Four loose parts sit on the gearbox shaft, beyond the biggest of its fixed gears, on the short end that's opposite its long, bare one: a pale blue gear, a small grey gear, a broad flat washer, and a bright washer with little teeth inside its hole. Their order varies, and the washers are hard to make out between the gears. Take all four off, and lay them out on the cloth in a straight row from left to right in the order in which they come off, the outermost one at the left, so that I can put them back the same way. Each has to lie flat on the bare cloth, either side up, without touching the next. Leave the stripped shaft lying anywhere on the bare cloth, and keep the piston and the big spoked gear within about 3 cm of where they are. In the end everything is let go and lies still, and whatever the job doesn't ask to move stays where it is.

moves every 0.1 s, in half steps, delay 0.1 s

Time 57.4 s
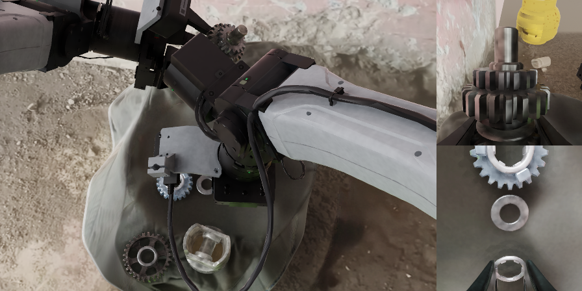C567 R505671310490599506504494600022 L503648341596524486486497401039

R512532499497504488500
R512532497497504488500
R512532497497504488500
R512526497497504490500
R508514500500504494500
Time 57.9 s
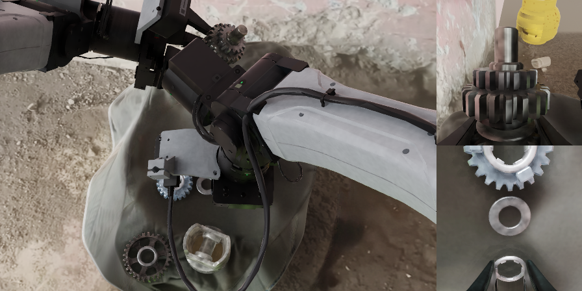C567 R506674310493600505504495600022 L503648341596524486486497401039

R506504500
R504504500
R504504500
R504504500
R502504498
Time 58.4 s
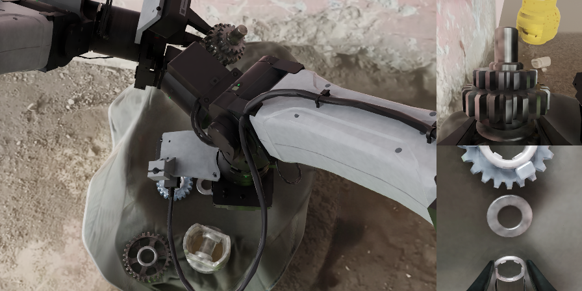C567 R506674310494600506506494600022 L503648341596524486486497401039

R502502498
R502504498
R502504498
R502502498
R502502498
R502502498
R502504498498500498514
R502506500498500498511
R502504498498500498506
R504504492
R504484492
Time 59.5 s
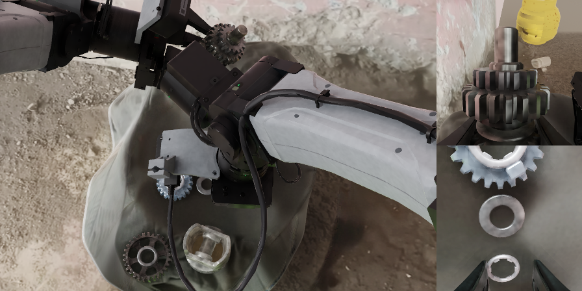C567 R506674311495600508506492600034 L503648341596524486486497401039

R506464492
R510428495494498502500
R508392504498500506500
R507352520504502526500
R514324529506502542500
R512354525506502538510
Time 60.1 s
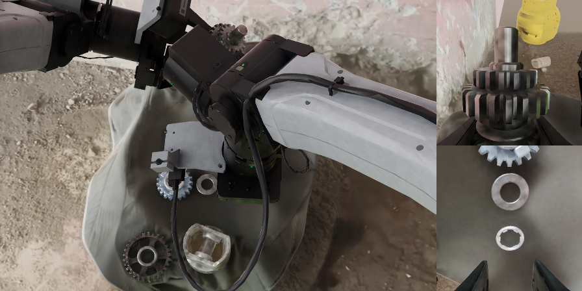C567 R510662311493600504508497600034 L503648341596524486486497401039

R510358529504500542510
R508364532503498544505
R513352547503496550507
R518332567507500558507
R505364546509496546505
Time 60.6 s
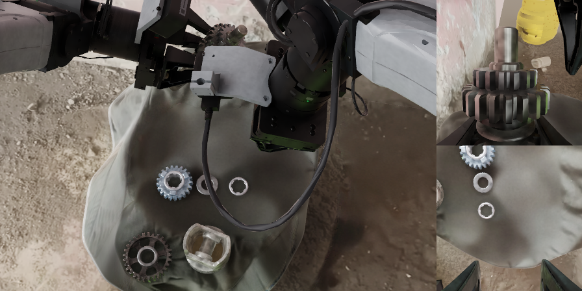C567 R515642322471596505516500599049 L503648341596524486486497401039

R495380550509494546500
R488394561505492546500
R470426576506492540500
R462470576506494528500
R453504553501492516500
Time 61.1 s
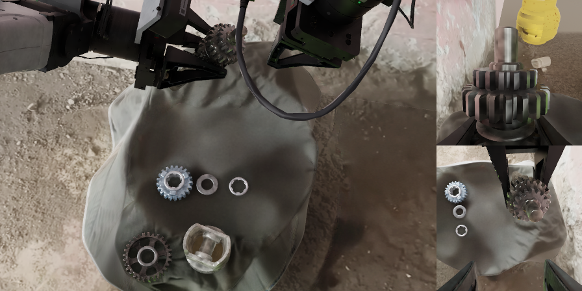C567 R516629335453588508518500598050 L503648341596524486486497401039

R458496531503490512500
R459488518509492512500
R464482508511494513500
R460486508511494513500
R465492510511496511500
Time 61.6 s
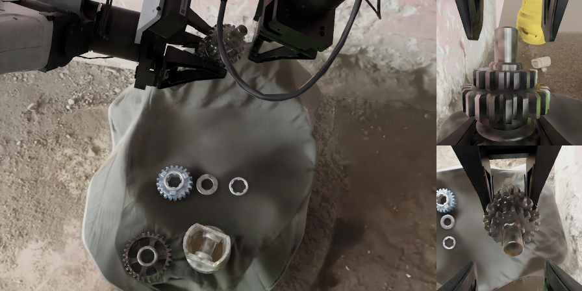C567 R511637340452588504516504599050 L503648341596524486486497401039

R467490514511498511500
R471492514509498512500
R475492514509498510500
R475490514507498510500
R475490512507498510500
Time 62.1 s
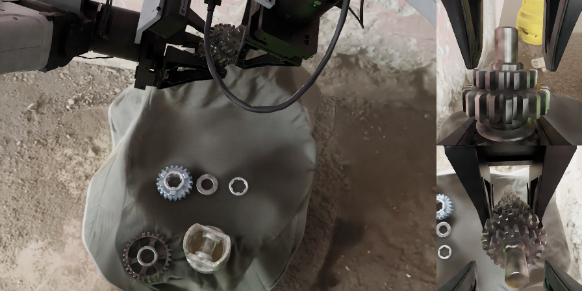C567 R507640340451587505515503599050 L503648341596524486486497401039

R475490512507498510500
R479484511509500510500
R483480509509500510500
R485478509507498510500
R485472509509498510500
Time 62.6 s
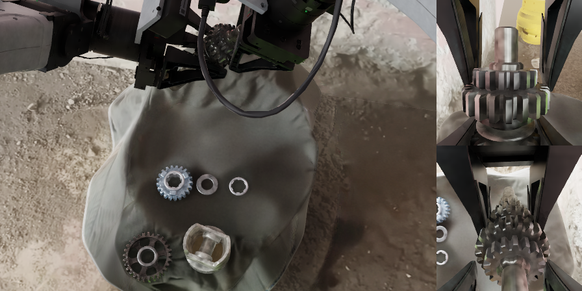C567 R506643341451587505515503599050 L503648341596524486486497401039

R485470509509498510500
R485470509509498510500
R486472507507498510500
R488472505506498508500
R492474504506498506500
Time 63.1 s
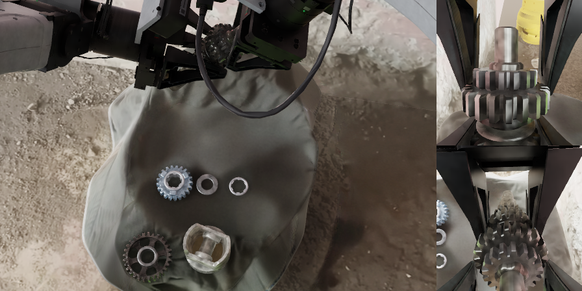C567 R505642341449586506515502599050 L503648341596524486486497401039

R494478504504500504500
R498484502
R500488500
R502494498
R502494498
